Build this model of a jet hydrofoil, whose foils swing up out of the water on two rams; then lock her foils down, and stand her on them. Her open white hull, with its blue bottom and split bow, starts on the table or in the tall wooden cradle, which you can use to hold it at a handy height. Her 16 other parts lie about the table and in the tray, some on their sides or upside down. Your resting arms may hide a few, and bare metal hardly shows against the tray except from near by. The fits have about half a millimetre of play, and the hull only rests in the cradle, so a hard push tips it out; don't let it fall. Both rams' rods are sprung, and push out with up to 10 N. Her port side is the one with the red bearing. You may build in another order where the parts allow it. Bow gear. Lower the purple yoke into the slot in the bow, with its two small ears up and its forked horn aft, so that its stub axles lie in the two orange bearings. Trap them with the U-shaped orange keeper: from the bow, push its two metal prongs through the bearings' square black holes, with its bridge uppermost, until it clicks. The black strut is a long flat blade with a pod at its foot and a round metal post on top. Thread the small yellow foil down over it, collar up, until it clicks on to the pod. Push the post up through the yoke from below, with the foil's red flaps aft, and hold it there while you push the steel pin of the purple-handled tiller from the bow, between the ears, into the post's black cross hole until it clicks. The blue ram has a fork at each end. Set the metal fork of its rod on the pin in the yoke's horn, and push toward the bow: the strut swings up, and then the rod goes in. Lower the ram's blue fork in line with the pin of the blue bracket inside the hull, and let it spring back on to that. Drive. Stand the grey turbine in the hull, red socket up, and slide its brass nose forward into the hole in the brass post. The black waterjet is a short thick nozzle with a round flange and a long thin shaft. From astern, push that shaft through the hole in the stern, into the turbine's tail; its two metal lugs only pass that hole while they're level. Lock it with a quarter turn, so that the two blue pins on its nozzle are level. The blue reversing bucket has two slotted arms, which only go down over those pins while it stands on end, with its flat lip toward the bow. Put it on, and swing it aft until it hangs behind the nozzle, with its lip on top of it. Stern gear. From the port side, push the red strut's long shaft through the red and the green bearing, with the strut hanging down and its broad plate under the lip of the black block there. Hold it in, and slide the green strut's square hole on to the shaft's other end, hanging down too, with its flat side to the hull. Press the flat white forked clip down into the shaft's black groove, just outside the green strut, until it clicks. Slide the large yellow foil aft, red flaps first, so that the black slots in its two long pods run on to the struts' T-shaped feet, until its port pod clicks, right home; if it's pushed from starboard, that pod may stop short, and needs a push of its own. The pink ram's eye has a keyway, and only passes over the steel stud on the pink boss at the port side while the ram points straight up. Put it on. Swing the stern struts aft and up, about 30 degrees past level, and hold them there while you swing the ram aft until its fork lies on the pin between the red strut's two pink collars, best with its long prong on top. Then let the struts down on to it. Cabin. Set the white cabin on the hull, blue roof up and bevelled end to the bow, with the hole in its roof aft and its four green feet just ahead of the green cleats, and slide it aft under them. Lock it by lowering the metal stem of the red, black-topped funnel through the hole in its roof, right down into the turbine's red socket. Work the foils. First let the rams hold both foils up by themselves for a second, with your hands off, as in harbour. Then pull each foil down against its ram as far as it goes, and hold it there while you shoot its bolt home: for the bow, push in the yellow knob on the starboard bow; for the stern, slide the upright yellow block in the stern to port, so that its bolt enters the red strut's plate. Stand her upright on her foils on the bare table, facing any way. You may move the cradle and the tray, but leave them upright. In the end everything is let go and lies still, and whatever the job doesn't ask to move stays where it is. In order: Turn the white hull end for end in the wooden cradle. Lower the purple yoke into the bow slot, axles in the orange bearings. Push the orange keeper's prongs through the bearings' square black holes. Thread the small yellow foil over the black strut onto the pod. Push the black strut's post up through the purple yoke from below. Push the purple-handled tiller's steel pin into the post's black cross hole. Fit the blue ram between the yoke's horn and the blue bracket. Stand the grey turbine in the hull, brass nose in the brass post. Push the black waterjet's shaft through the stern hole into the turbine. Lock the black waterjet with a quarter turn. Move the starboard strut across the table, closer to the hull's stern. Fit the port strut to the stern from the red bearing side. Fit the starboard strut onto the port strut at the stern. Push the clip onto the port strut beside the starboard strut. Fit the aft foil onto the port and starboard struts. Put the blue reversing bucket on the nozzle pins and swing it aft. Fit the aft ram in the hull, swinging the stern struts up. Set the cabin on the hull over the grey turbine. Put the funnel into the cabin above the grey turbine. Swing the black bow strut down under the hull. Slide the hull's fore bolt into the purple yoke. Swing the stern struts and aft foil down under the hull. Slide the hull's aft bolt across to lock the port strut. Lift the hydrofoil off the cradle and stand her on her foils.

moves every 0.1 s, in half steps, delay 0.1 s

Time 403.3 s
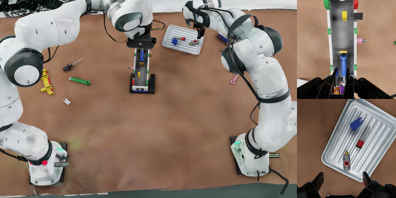C565 R575778496505600499481502598087e596673384 L491733428497600503400497505022e395651357

R483530511497500510500e514522523
R486526514497502510500
R490526517499502509500
R493524520501502508500
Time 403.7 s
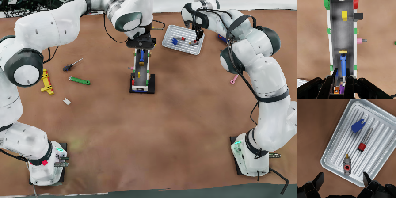C565 R573782495504600497480503598087e596675385 L491733428497600503400497505022e395651357

R493520520500502506500
R492516518500502506500
R490512519500502506500
R492510516502502506500
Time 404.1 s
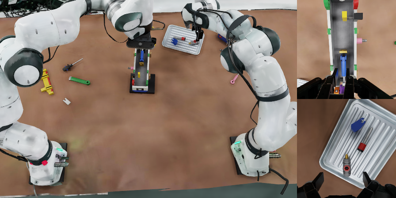C565 R573784496503600497480504598087e596676386 L491733428497600503400497505022e395651357

R492508516500502506500
R492508516500502506500
R492508516500502506500
R493508514500502506500
R493508514500502506500
R493510514500502506500
R493510514500502506500
R493510514500502506500
R493510514500502506500
R493508514500502506500
R493508514
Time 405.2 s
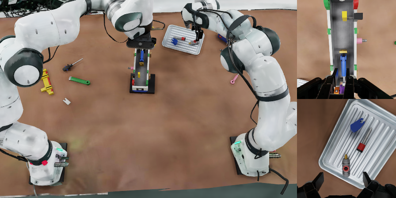C565 R573784496503600497480503598087e596677387 L491733428497600503400497505022e395651357

R494506511
R493504509
R491502506
R491502506
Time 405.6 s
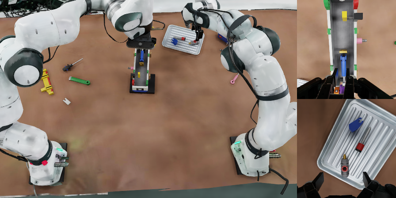C565 R573785497502600497481503598087e597678388 L491733428497600503400497505022e395651357

R493502505
R493502505
R493502505
R493502505
R493502505
R495502504
R497502503
hold
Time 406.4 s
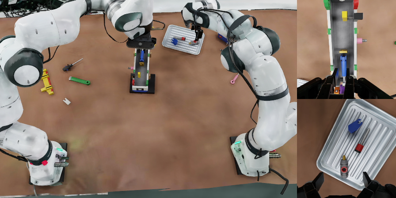C565 R573785497501600497481503598087e597678388 L491733428497600503400497505022e395651357

hold
hold
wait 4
R499524498503498501466
R498544494505498502466
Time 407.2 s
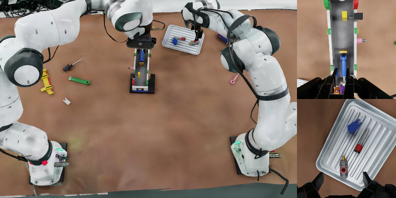C565 R572785498500600498481502598087e597678388 L491733428497600503400497505022e395651357

R499544492504498500467
R503550486502498499483
R503546486
R501540487
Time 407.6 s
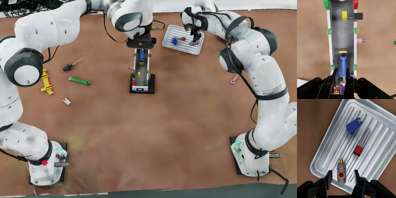C565 R572792498500600500480500598053e596680389 L491733428497600503400497505022e395651357

R502536488
R502530488
R504524490
R505518491
